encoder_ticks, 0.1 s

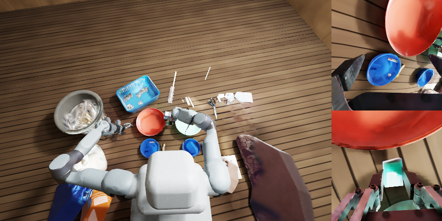R joints 8 85 -105 45 69 -21 -28, 526 -21 68, 4 20 -98, 98 -20 0, 32. L joints 4 -14 62 -89 -145 39 -20, 422 328 238, 19 -45 -87, 43 -76 49, 101. Camera 30 13 1517, 40 0 -92, -3 -100 -1
2135,3020,858,2558,2837,1805,1732,32,2093,1883,2751,1038,402,2491,1826,101

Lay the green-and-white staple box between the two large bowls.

2095,3033,878,2496,2813,1811,1713,0,2093,1883,2751,1038,402,2491,1826,101
